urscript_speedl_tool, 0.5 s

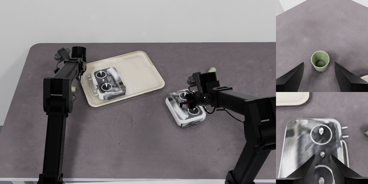R 230 904 797, -22 77 60, 94 0 34, 26. L -350 945 1016, -57 62 54, 69 1 72, 51. Camera 979, 0 73 68, 100 0 0

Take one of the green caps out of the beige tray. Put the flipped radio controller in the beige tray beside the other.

speedl(in_tool([-0.010, 0.000, 0.030, 0.00, 0.00, 0.00]), a=5) # right
rq_move(194) # right
speedl(in_tool([-0.013, 0.000, 0.030, 0.00, 0.00, 0.00]), a=5) # left
rq_move(204) # left
